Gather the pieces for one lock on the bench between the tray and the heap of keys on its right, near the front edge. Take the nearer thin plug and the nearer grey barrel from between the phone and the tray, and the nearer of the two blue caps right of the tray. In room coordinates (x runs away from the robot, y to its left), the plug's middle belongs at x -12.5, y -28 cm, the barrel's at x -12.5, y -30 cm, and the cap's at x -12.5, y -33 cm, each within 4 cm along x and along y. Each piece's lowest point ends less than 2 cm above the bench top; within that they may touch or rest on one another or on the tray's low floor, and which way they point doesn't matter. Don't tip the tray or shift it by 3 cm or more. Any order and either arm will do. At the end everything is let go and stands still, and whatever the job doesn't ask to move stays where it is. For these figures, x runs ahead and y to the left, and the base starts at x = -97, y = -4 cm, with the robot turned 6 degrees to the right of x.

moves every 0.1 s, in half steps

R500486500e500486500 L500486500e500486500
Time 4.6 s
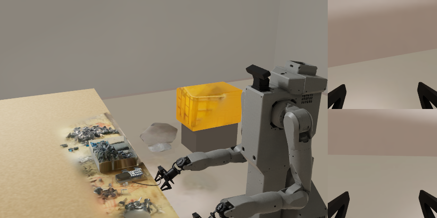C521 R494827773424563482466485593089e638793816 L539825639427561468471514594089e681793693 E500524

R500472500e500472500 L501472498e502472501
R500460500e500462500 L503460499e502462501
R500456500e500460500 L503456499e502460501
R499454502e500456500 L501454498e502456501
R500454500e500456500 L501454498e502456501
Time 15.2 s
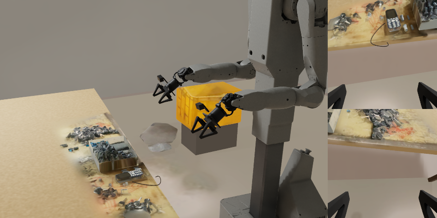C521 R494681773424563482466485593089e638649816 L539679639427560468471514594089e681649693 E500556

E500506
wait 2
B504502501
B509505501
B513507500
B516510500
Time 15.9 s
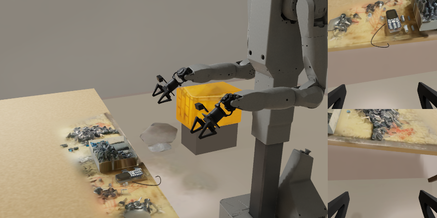C521 R492681772424563482466485593089e637649815 L538679638427560468471514594089e680649692 E500557

B517511501
B517511500
B517511500
B517511500
B517511500
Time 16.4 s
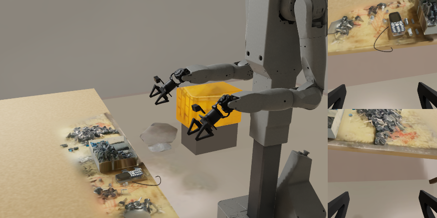C521 R488681767424563482466485593089e633649810 L534679633427560468470514594089e676649687 E500557

B517511500
B517511500
B517511500
B517511500
B517511500
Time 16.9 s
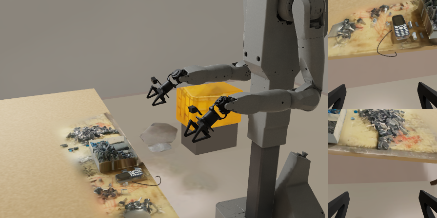C521 R484681762424563482466485593089e629649805 L530679628427560468470514594089e672649683 E500557

B517511500
B516511500
B516511500
B516511500
B517511500
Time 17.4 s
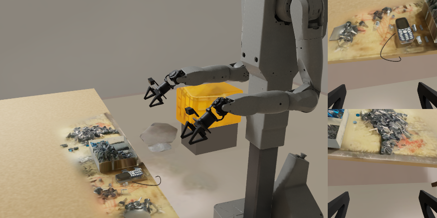C521 R481681758424563482466485593089e626649801 L527679624427560468470514594089e669649678 E500557

B517511500
B517511500
B517511500
B517511500
B517511500
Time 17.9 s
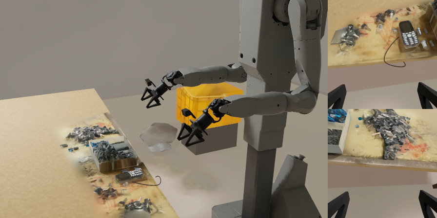C521 R476681753424563482466485593089e621649796 L522679619427560468470514594089e664649673 E500557

B517511500
B517511500
B517511500
B517511500
B517511500
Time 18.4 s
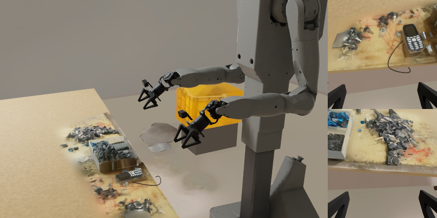C521 R473681749424563482466485593089e618649791 L519679614427560468470514594089e661649669 E500557

B517511500
B517511500
B517511500
B517511500
B517511500
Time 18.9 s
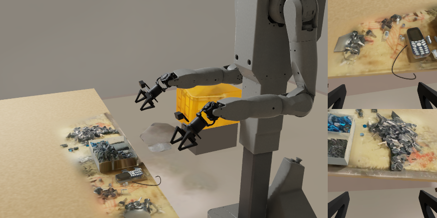C521 R469681743424563482466485593089e613649786 L514679609427560468470514594089e656649664 E500557

B517511500
B517511500
B517511500
B517511500
B516511500
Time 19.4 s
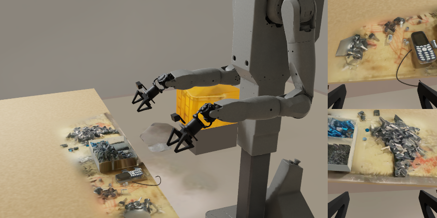C521 R465681739424563482466485593089e609649781 L510679604427560468470514594089e652649659 E500557

B516511500
B516511500
B517511500
B517511500
B517511500
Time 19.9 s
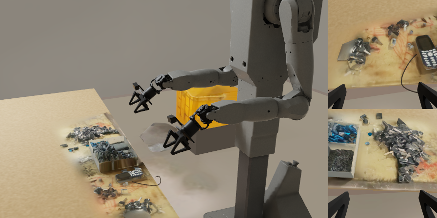C521 R461681735424563482466485593089e606649777 L507679600427560468470514594089e649649655 E500557

B517511500
B517511500
B517511500
B517511500
B517511500
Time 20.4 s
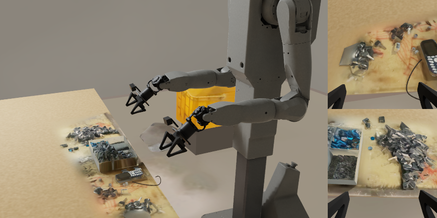C521 R457681729424563482466485593089e602649772 L502679595427560468470514594089e644649649 E500557

B517511500
B517511500
B517511500
B517511500
B517511500
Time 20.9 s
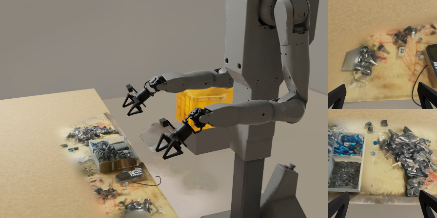C521 R453681725424563482466485593089e598649767 L498679590427560468470514594089e640649645 E500557

B517511500
B517511500
B517511500
B517511500
B517511500
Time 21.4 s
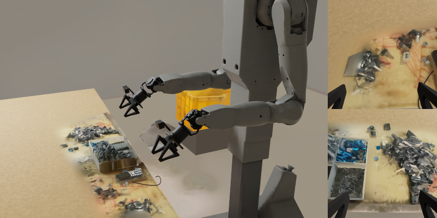C521 R449681720424563482466485593089e594649763 L494679586427560468470514594089e637649640 E500557

B517511500
B517511500
B517511501
B517511500
B517511500
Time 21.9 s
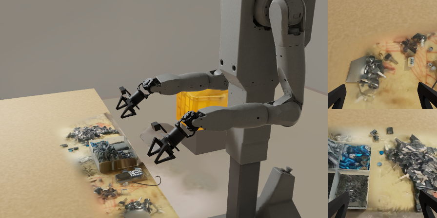C521 R445681715424563482466485593089e590649758 L491679581427560468470514594089e633649635 E500557

B516511500
B516511500
B516511500
B517511500
B517511500
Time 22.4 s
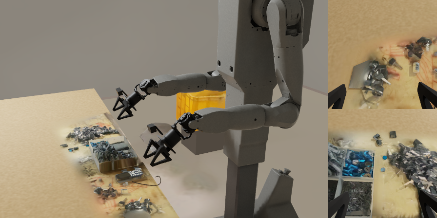C521 R441681711424563482466485593089e586649754 L487679577427560468470514594089e629649631 E500557

B517511500
B517511500
B517511500
B517511500
B517511500
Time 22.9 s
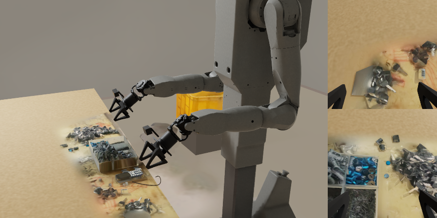C521 R437681706424563482466485593089e582649748 L483679571427560468470514594089e625649626 E500557

B517511500
B513508500
B508506500
B504503500
hold
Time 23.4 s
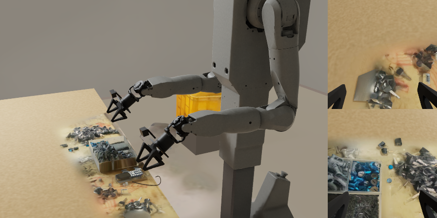C521 R435681703424563482466485593089e579649745 L480679568427560468470514594089e622649623 E500557

hold
hold
R492508506504494493460
R482518509509488486460
R473518516513484479460
R465510522515482480471
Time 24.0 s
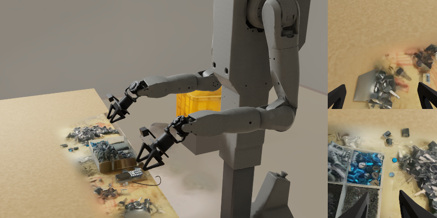C521 R434686703433571480458485589039e573648750 L480679568427560468470514594089e622649623 E500557

R465506522515482480487
R470510521516480478500
R473510518517480476500
R471508522516482478500
R467504523514482484500
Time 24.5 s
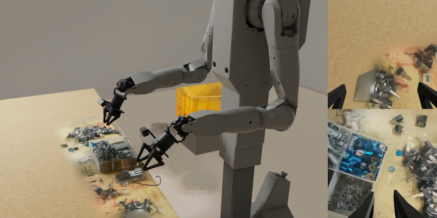C521 R429692706455587479437486577025e551639763 L480679568427561468470514594089e622648623 E500557

R476492519511490487500 L502496501
R477494518513490486500e359374628 L500496500
R477502518518486479500e334352621
R476516534525480470500e317336603
R457514559529480465500e311330571
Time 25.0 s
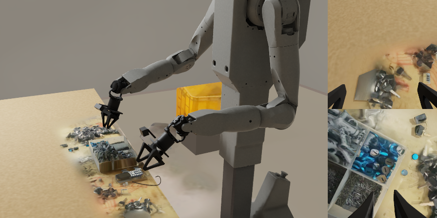C521 R429695699468592477427492568025e534627773 L480678568427561468470514594089e622647623 E500557

R445516576534478463500e313332540
R444530583536474457500e318338508
R444540584538470452500e321346475
R437558586531474458500e343370453
R427568589526478467500e363394437
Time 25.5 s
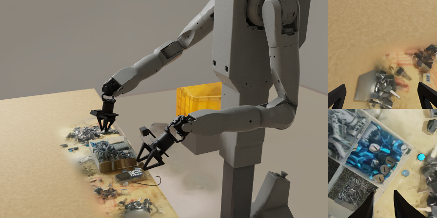C521 R427701700483597483418496558025e518615773 L480678568427561468470514594089e622647623 E500557

R424552586522482474500e385408440
R425552578514488484500e412434443
R431544561506492494500e436456445
R443536538500496500500e461478453
R463520511496500505500
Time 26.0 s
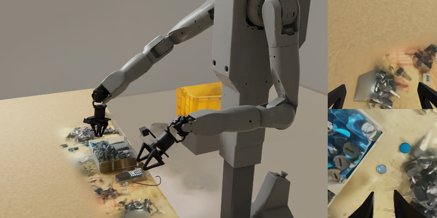C521 R418712712492599488415499553025e506607765 L480678568427561468470514594089e622647623 E500557

R486514485492500504500
R503516484
R506516487497498501500
R503514492
R501516498497500501500
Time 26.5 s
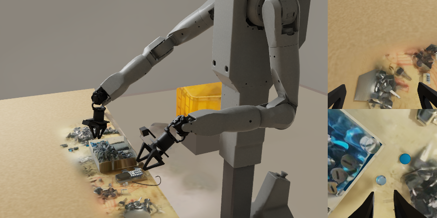C521 R415715710489598484415499552025e506608761 L480678568427561468470514594089e622647623 E500557

R501516496496500501500
R504516493
R503510492
R503502492
R503498492
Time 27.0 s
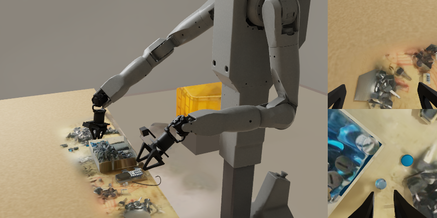C521 R416718710489598482415500552025e506610759 L480678568427561468470514594089e622647623 E500557

R501498496
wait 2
R501502496
R499506496497500501500
R501510492
R503514491
R503510491
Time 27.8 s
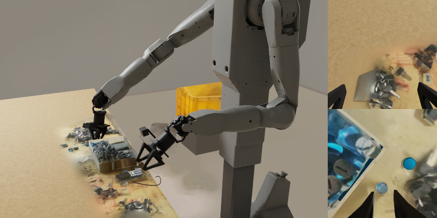C521 R416720709488598481415500553025e506610757 L480678568427561468470514594089e622647623 E500557

R501508490
R501508492
R500508494
R500506494
R499504496
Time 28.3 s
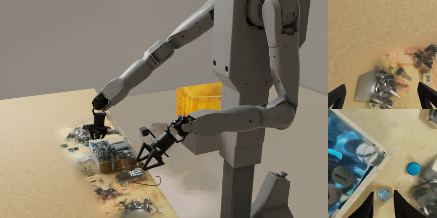C521 R415722708488597481415500553025e506611754 L480678568427561468470514594089e622647623 E500557

R499504496
R499506496
R501506496
R502504494
R502504494
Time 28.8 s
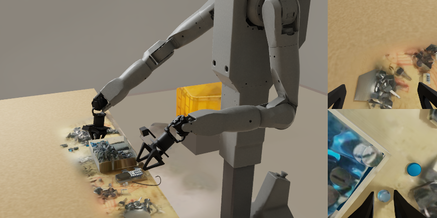C521 R415723708489597480415502553025e506612753 L480678568427561468470514594089e622647623 E500557

R502504494
R502504494
R502504494
R502504494
R502504494
R502502494
R502504494
R504504495
R502504494
R501504496
R504504495
R502502494
R502498494
R501500496501498503484
R504500499501498503484
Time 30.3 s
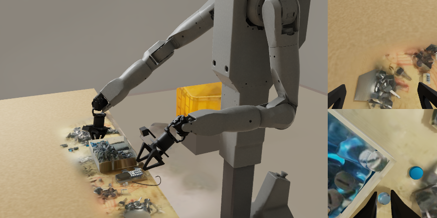C521 R415723706488597480415501553016e506612753 L480678568427561468470514594089e622647623 E500557

R503500503502500501492
R503502503500500500495
R501502504500500500495
R503502503500500500495
R501500503500500500505
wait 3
R501484503501500498490
R501466503
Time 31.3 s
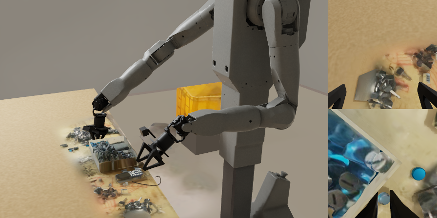C521 R416722706489597480415501552015e507612755 L480678568427561468470514594089e622647623 E500557

R507454517502506501490
R511450529499512502490
R524466548499522502490
R535484565502532501490
R543500561501534498490
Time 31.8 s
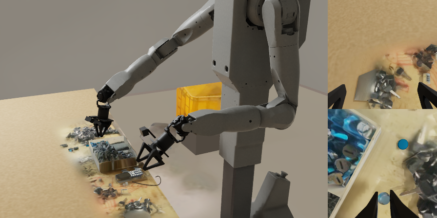C521 R421713714484597483426500567015e513611771 L480678568427561468470514594089e622647623 E500557

R547506550501534496490
R543504542501534498490
R542502533498532499490
R545506541499532497490e543508540
R547510543499530497490e539502541
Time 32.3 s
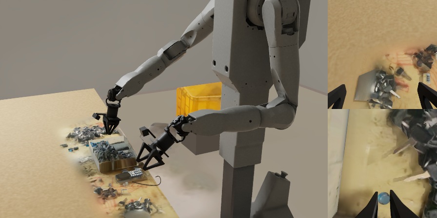C521 R431715724481597488450501587015e525616781 L480678568427561468470514594089e622647623 E500557

R525502538501520498490
R511506529502510501490
R509510516499506502490
R509510511497506501490e497486514
R509510511500506500490e490482516
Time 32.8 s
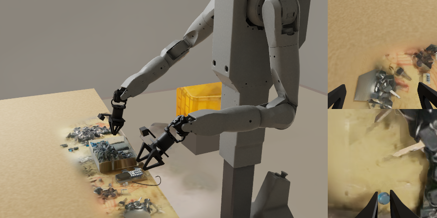C521 R437720731481598490458502591015e529616786 L480678568427561468471514594089e622647623 E500557

R501508511
R482496504
R480496497
R489504496e484488497
R491506495e482486498
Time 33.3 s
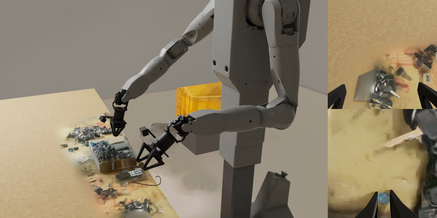C521 R437723734480598492459499591015e528615787 L480678568427561468471514594089e622647623 E500557

R487498494
R489494494
R494496492497500501514
R497496490497500501512
R497494490497500501509
